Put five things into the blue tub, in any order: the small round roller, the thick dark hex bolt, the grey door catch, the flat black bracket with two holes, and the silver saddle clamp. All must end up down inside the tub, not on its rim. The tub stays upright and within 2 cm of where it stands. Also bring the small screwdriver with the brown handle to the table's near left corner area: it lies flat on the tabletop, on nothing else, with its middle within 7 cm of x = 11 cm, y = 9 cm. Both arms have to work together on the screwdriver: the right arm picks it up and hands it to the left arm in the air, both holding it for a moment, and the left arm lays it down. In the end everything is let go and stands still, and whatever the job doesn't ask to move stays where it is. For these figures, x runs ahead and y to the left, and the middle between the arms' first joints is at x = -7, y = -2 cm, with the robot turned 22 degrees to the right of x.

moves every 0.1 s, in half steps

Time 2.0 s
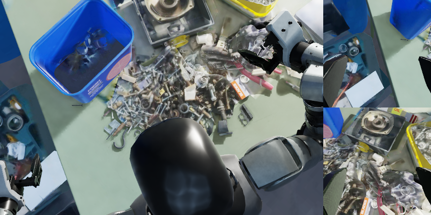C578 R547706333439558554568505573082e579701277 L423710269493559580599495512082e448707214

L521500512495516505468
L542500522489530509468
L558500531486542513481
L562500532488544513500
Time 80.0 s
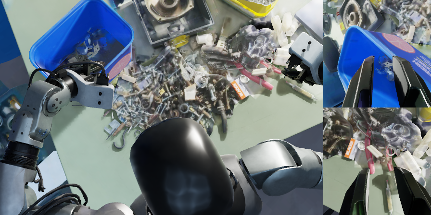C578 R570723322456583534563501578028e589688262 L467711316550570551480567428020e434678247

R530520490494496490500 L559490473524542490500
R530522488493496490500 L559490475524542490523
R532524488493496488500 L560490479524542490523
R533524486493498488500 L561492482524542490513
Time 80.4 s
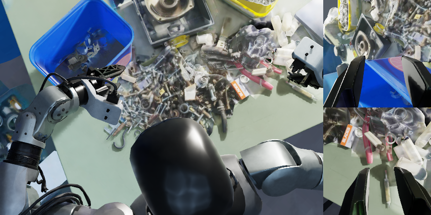C578 R574726320459586530561501579028e589687261 L476710313563562546468575443041e434680247

R533524486493498488500e505478495 L558492485522542489500e511534522
R531524486493498488500e507478498 L558494487522540489500e515536529
R528524489493498490500 L557492491522540489500
R525524491492498492500 L554490492523540492500
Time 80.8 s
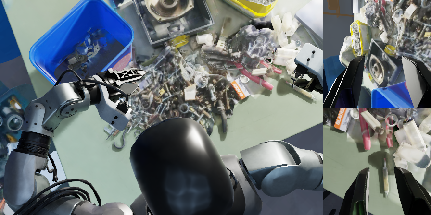C578 R579731317466591525560501580028e590684261 L488710311578553534459584465043e437686254

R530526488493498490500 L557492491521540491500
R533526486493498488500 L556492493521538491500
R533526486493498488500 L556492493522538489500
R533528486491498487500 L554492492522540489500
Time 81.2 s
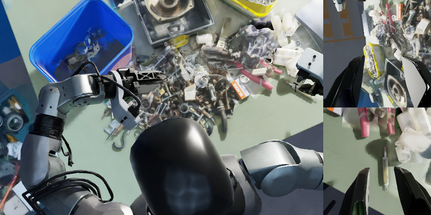C578 R584736315471594520558501581028e590684261 L499709310587545520456589487043e443689262

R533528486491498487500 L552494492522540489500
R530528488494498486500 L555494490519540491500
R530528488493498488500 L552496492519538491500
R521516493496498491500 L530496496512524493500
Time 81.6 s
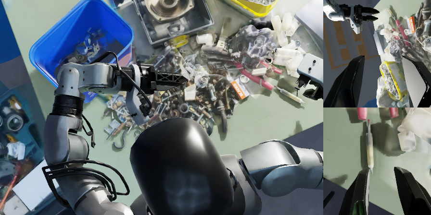C578 R587741313476596515557501582028e590684262 L509708309591540504459591507043e452691271

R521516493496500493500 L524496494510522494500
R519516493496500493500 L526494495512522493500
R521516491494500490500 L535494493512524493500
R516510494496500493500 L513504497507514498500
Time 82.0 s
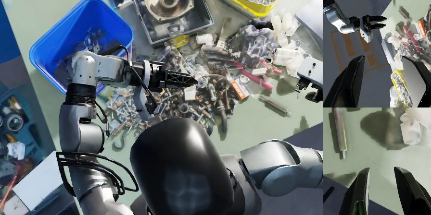C578 R590744312479597512556501583028e590685263 L514707308593538494464591520043e459689276

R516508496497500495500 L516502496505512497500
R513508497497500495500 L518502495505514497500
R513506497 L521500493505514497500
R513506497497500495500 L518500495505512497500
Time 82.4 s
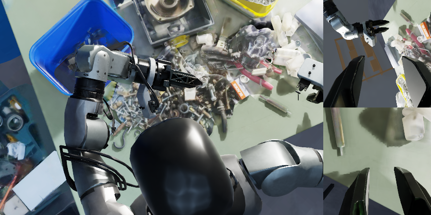C578 R591745311482598510556502583028e590685263 L517708308592537488467591526043e462685278

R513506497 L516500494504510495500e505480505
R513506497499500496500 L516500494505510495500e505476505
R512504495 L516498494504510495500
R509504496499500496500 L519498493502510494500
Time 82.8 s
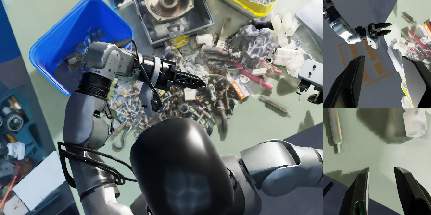C578 R592746311483598509555502583028e589685264 L519708307592537485468590531043e463682279

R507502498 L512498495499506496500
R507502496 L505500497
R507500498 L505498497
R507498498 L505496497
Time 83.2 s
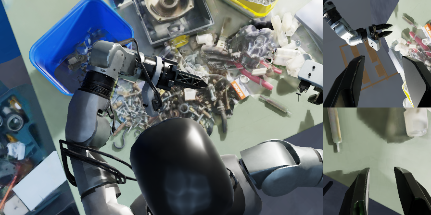C578 R592747310484598509555501584028e589685264 L520708307591537483470590531043e464682280

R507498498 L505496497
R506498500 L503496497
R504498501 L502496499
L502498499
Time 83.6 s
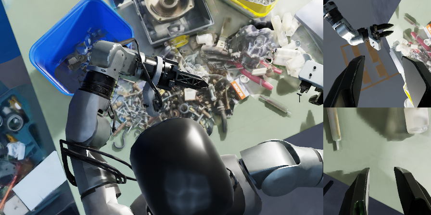C578 R593747310484598509555501583028e589685264 L520708307592536483471590531043e464682280

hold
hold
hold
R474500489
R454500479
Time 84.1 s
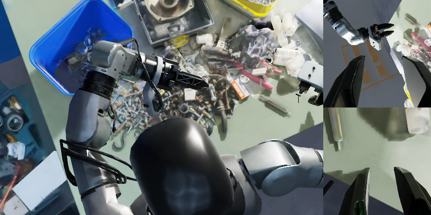C578 R591747309485598509555501583028e590685263 L520708307592535482471591531043e464682280

R442500478
R460500487
R468500489
R471500486
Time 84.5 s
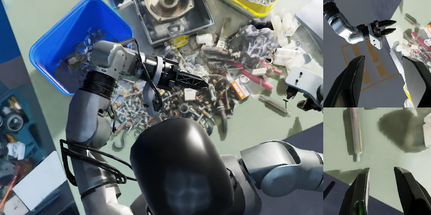C578 R585746307485598509555500584028e590685260 L520708307592535482471591531043e464682280

R469500485
R472502488
R476504489
R479504488
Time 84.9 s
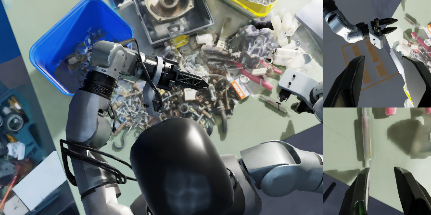C578 R581746305486598510555499583028e589685259 L520708307592535482471591531043e464682280

R479504486
R481504486
R481504486
R484504489
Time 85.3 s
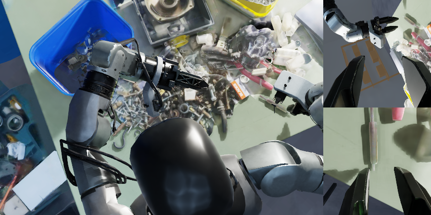C578 R579746304486598510555499584028e589686258 L520708307592535482471591531043e464682280

R490506491
R494506492
R493504494
R493504494
R493504494
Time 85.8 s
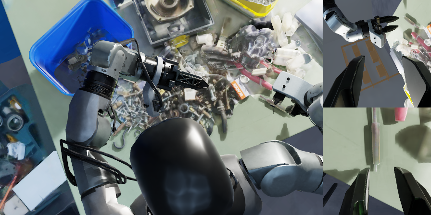C578 R578746303486598510555500583028e589686258 L520708307592535482471591531043e464682280

R495504496
R497502497
hold
hold
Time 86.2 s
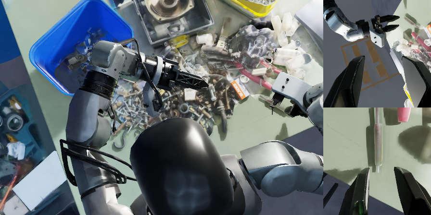C578 R577746303485598509555500583028e589686258 L520708307592535482471591531043e464682280

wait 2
R491526502
R485550502
R490544499
R499530496
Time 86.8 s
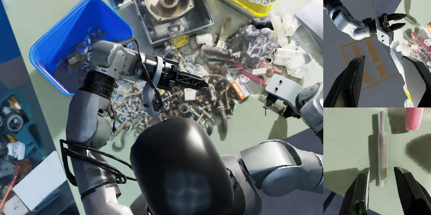C578 R575752303484598509556501583028e588690259 L520708307592535482471591531043e464682280

R501522498
R499516502
R501510502
R501506502
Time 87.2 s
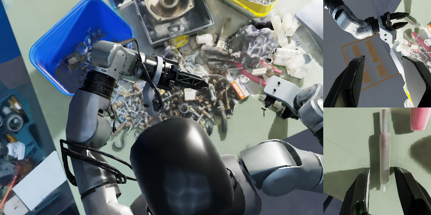C578 R575754303484598509555502583027e588691259 L520708307592535482471591531043e464682280

R502506501
R502506501501498498472
R502506501501498498472
R496506493496498501486
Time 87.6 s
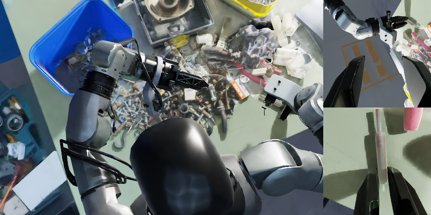C578 R575755305486598511555499583010e588691260 L520708307592535482471591531043e464682280

R496506493496500501490
R496506493496500501490
R498504493498500501490
R498490493
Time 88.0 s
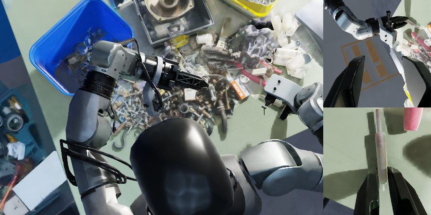C578 R575755304486598511555499583010e588690260 L520708307592535482471591531043e464682280

R498478493
R497452495
R498432506
R498450508
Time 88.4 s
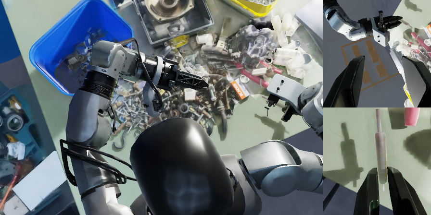C578 R575748303486599509555501583010e589687259 L520708307592535482471591531043e464682280

R497474510
R500492506
R500494506
R501496504
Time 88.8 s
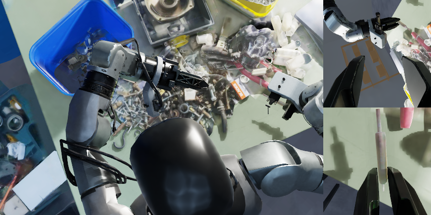C578 R575746303485598509556501583010e589686259 L520708307592535482471591531043e464682280

R501496504
R501496504
hold
hold
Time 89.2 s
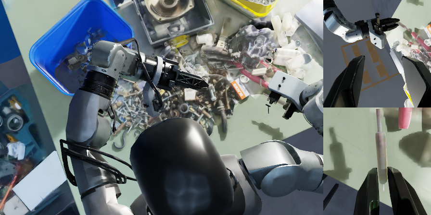C578 R575745304485598510555500583010e589686259 L520708307592535482471591531043e464682280

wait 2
R488478499500502516490
R478454498499506533490
R469444500498510543490
R465444500495512546490
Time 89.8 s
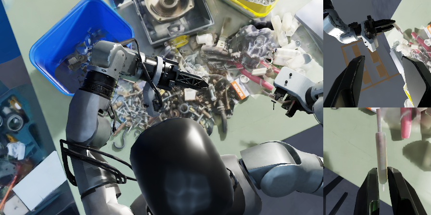C578 R571738303468594509557512581010e589685256 L520708307592535482471591531043e464682280

R463452498491512547490
R462456496491512547490
R462462496489510547490
R460464493487510546490e502492501
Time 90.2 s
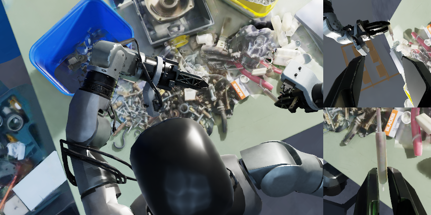C578 R565732303447584507557530577010e589687256 L520708307592535482471591531043e464682280

R460470493485510546490e503488503
R458472493485512548490
R458474494485512548490
R457476490483510547490
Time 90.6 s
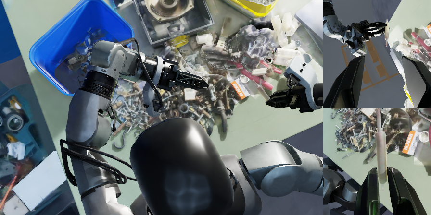C578 R558726302424565504549552570010e589686257 L520708307592535482471591531043e464682280

R458480488479508546490e500502506
R457480490479508546490e500500506
R457480490481508547490
R457482492481510547490
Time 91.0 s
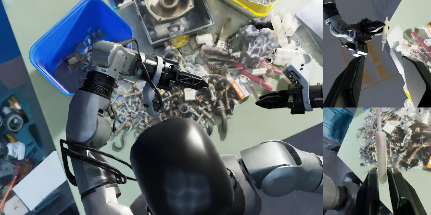C578 R550723301410544502536570562010e589688258 L520708307592535482471591531043e464682280

R457482490479510546490
R458482488477508545490
R458482488478508548490e494516500
R459482491478508548490e494514500
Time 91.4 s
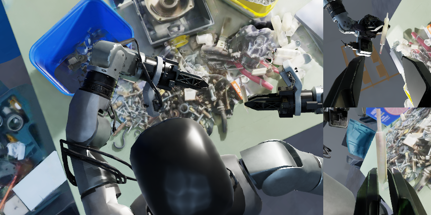C578 R544720300402522503520583553010e587692258 L520708307592535482471591531043e464682280

R458480493479508546490
R458480493481508547490
R457480490479508546490
R457482490479508546490
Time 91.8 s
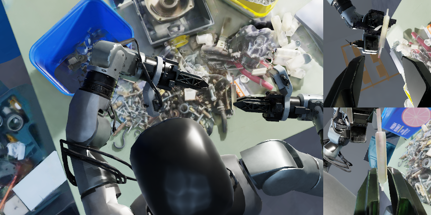C578 R536717299401493508497591542010e584698257 L520708307592535482471591531043e464682280

R450478492479506546490
R443476495479506546490
R443474496482504534490
R447476496490500522490
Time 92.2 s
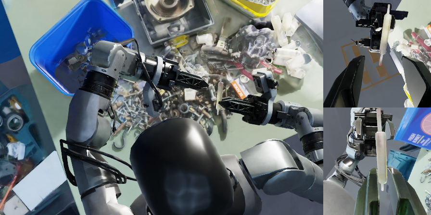C578 R527714299405472514478592534010e579704256 L520708307592535482471591531043e464682280

R455480496494498513490e491510502
R463484498495498509490e493506502
R469484498496498507490
R473484499498498508490
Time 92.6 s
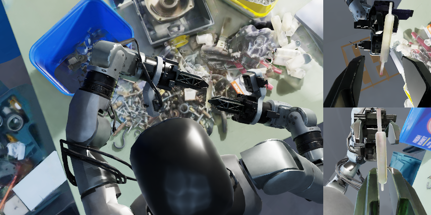C578 R521712299406470515476591533010e578705256 L520708307592535482471591531043e464682280

R476486495496498507490
R478488496495498509490
R479488494495498509490
R478488496496498507490
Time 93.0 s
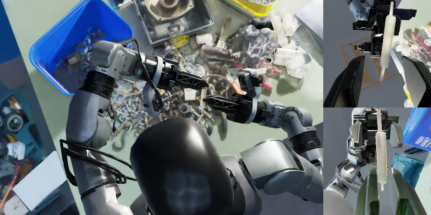C578 R519711299406469515475591532010e577707256 L520708307592535482471591531043e464682280

R483490495498498508490
R487490494498498508490
R491494493498498506490
R493494494
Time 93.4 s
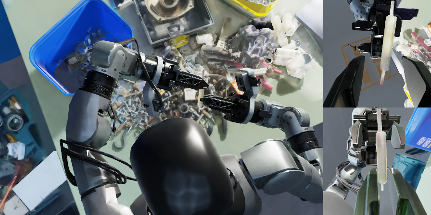C578 R517710299406468515474591532010e576707256 L520708307592535482471591531043e464682280

R493494494
R493494494
R495496496
R497496497
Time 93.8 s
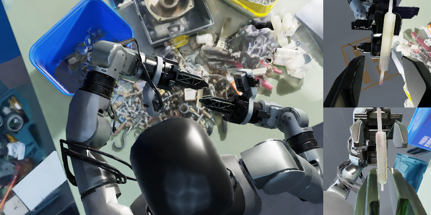C578 R517710299407467515473591531010e576707256 L520708307592535482471591531043e464682280

hold
hold
hold
hold
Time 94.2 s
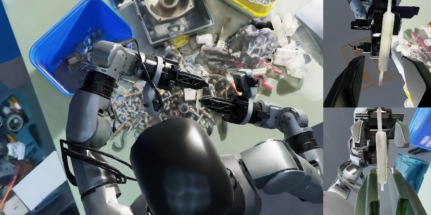C578 R517709299407466515472591531010e576707256 L520708307592535482471591531043e464682280

L500500500500500500460
L500500500500500500460
L500500500500500500471
L500500500500500500490
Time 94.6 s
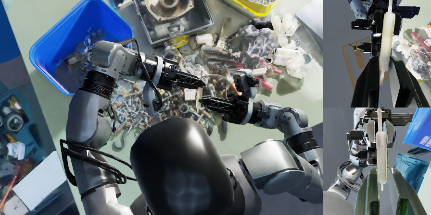C578 R517710299407466515472591531010e576707256 L520708307592535482471591531011e464682280

L500500500500500500490
L500500500500500500490
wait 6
R500500500500500500522
R500500500500500500522
R500500500500500500517
hold
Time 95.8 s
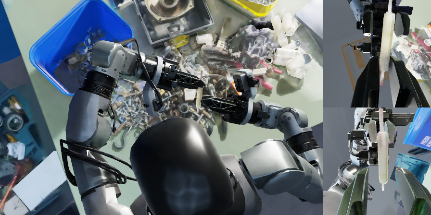C578 R517709299407466514472591531031e576707256 L520708307592535482471591531011e464682280

hold
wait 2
L469496498498498506490
L441494496497496510490
L426492492496496513490
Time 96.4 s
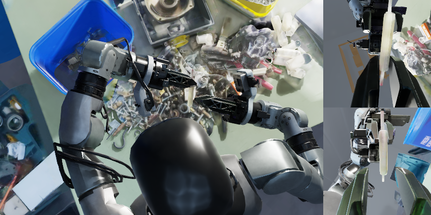C578 R517709299407466514472591531031e576707256 L514707307591538484468590530011e460680278

L434514475492492523490
L440530461488488530490
L467518462489492518490e454498471
L472512459491494518490e455482469
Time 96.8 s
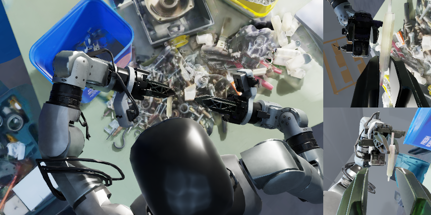C578 R517709299407466514472591531031e576707256 L503711302585552488451585522011e451680273

L462532456488490528490
L471526461488492520490
L472526459488492521490
L462532458488488528490
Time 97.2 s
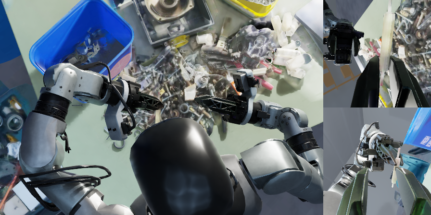C578 R517709299407466514472591531031e576707256 L496716296576565490437576514011e445677268

L466524466490488520490
L469528462488490521490
L459534460486488527490
L466526466490488522490
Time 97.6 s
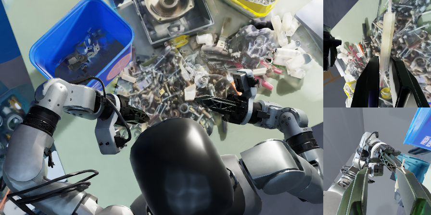C578 R517709299407466515472591531031e576707256 L488721290565576491425565505010e440673261

L465530463488488521490
L457534459488486528490
L464528465490488522490
L465530463489488524490
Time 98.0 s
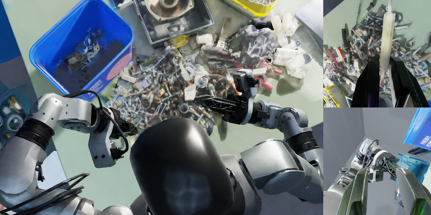C578 R517709299407466515472591531031e576707256 L482726284553584491416553496010e437671256

L456536457488486530490
L462528464489488524490
L463530463487488523490
L456536458488486528490
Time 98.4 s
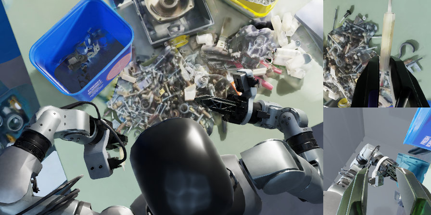C578 R517709299407466515472591531031e576707256 L474732277540591489409538486010e435669252

L462528464490488522490
L463530463489488524490
L452536455488486530490
L461530462489488524490
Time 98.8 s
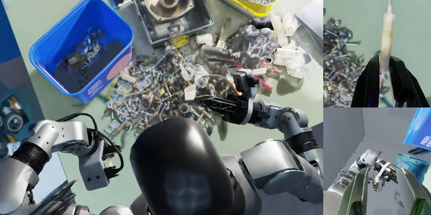C578 R517709299407466515472591531031e576707256 L467736271526596486405522477010e434669247

L461538460489490526490
L457544459488488528490
L459544460489488526490
L470544473493492519490
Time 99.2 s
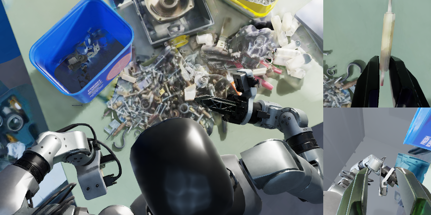C578 R517709299407466515472591531031e576707256 L460743266513598482405507470010e433671245

L483544481495496511490
L487544486496498507490
L488536490496498505490
L488530490496498505490
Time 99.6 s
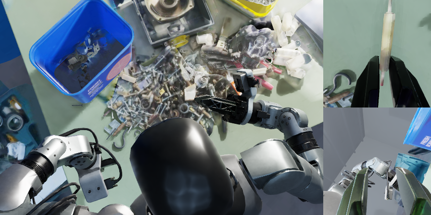C578 R517709299407466515472591531031e576707256 L459749264510598481405503469010e433674246

L490526491e499520498
L493522490e499518496
L495516496499498504490
L495514496
